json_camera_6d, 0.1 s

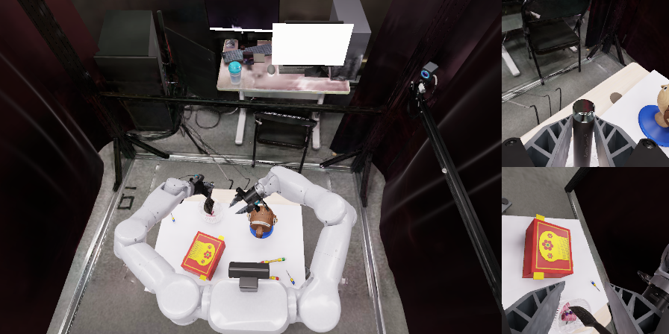R -76 189 1230, -76 55 34, -64 -68 -34, 39. L -200 100 1422, 56 -5 83, 73 50 -47, 18. Camera 1518, -1 -54 -84
{"right": {"position": [-0.076, 0.189, 1.230], "rotation": [-0.045, 0.477, -0.878, -0.644, -0.685, -0.340], "gripper": 0.039}, "left": {"position": [-0.200, 0.100, 1.422], "rotation": [0.394, -0.863, -0.316, 0.726, 0.503, -0.468], "gripper": 0.018}}

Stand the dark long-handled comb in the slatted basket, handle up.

{"right": {"position": [-0.076, 0.188, 1.229], "rotation": [-0.045, 0.478, -0.877, -0.645, -0.685, -0.340], "gripper": 0.040}, "left": {"position": [-0.203, 0.112, 1.435], "rotation": [0.398, -0.865, -0.305, 0.722, 0.501, -0.478], "gripper": 0.000}}
